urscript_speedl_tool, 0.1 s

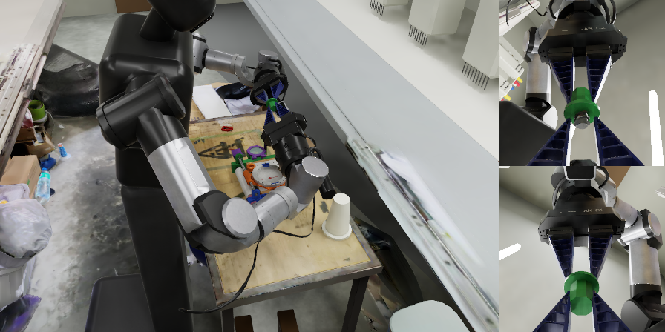R 65 607 1041, -18 -12 98, -87 49 -10, 19. L 59 603 1075, 5 -11 -99, 86 -50 10, 23. Camera 905, 0 62 79, 100 0 0

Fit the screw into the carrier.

speedl(in_tool([0.004, 0.000, 0.000, 0.00, 0.00, 0.00]), a=5) # right
rq_move(255) # right
speedl(in_tool([0.001, -0.001, -0.096, 0.00, 0.00, 0.00]), a=5) # left
rq_move(199) # left
